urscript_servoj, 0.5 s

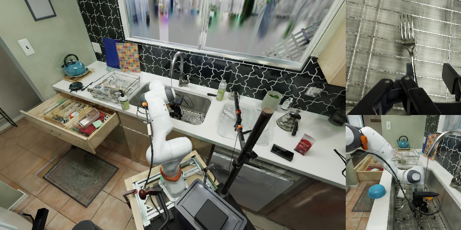R joints -5 50 -23 -93 -10 122 -67, 506 -352 88, -44 -33 -83, -74 66 13, 43. Camera -439 200 1169, 65 -32 -69, -44 -90 1
servoj([-0.0892, 0.8681, -0.3964, -1.6201, -0.1782, 2.1341, -1.1685])
rq_move(131)

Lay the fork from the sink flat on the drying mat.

servoj([-0.1170, 0.9524, -0.3802, -1.5593, -0.1649, 2.1648, -1.1616])
rq_move(132)
